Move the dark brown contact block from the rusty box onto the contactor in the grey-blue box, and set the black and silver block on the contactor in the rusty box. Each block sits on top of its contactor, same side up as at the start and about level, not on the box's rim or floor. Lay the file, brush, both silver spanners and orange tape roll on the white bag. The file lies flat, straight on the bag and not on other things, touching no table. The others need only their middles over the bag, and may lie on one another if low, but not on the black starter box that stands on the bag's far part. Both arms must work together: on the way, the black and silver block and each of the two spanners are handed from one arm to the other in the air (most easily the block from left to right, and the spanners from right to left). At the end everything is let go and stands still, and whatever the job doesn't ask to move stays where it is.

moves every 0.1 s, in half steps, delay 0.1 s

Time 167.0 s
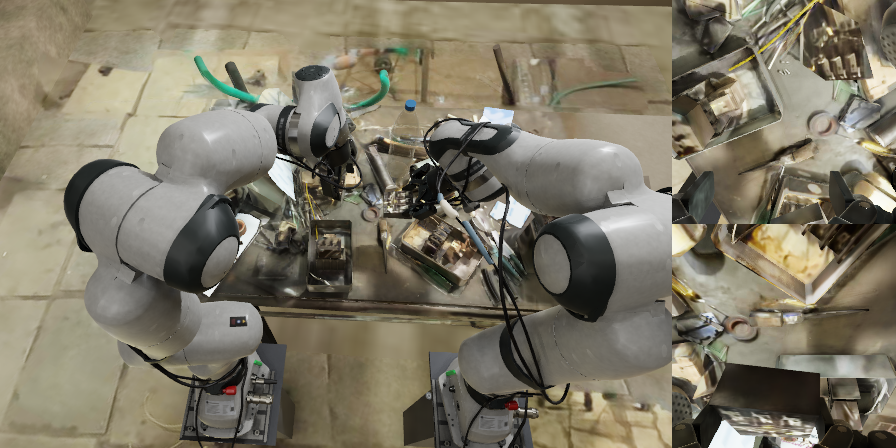C559 R549736407445583508492504400075e590609307 L510725412517598493543499590089e448610319

R566494461504496505490 L532536501501528505500
R568494462504496505490 L533540504501530505500
R579496459505496503490 L536544503503536507500
R560494464504496505490 L531536503501528505500
R560502464506496506490 L534538502502528504500
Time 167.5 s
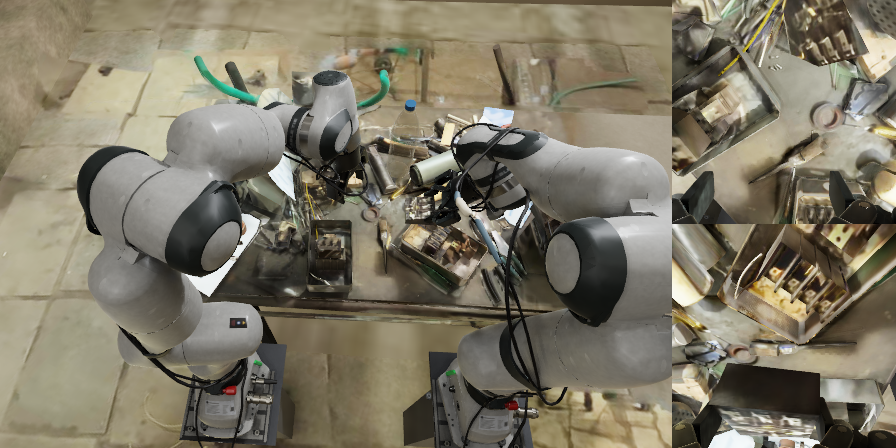C559 R564738403446583510492507401075e593609304 L514730412512599491558500582089e449612325

R562510463506496506490 L536538503504530505500
R571518461507496504490 L538542502504534505500
R561542465504496505490 L544548501506540506500
R547560470502496504490 L550554502506546506500
R525560478500496504490 L544548501504538505500
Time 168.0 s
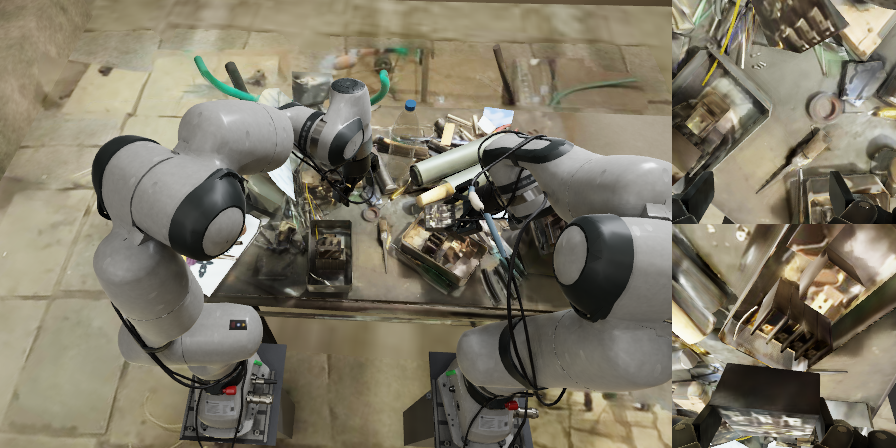C559 R577742399446583513493511401075e595609303 L519735412508599492572500569089e449614332

R509562489 L548550501504542505500
R501560498 L552554503504546505500
R500548504 L557558502507552504500
R501538510 L564562502507554504500
R499524513 L566564500508556502500
